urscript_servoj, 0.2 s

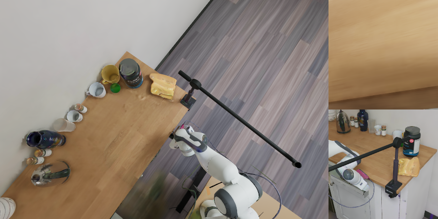R joints -66 33 36 -124 72 162 -54, 539 -257 -98, 59 28 -76, 0 -94 -34, 0. Camera 525 -169 1230, 12 -17 -98, -81 -59 0
servoj([-1.1477, 0.5748, 0.6297, -2.1728, 1.2593, 2.8311, -0.9409])
rq_move(255)

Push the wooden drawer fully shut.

servoj([-1.1416, 0.5811, 0.6282, -2.1633, 1.2564, 2.8338, -0.9339])
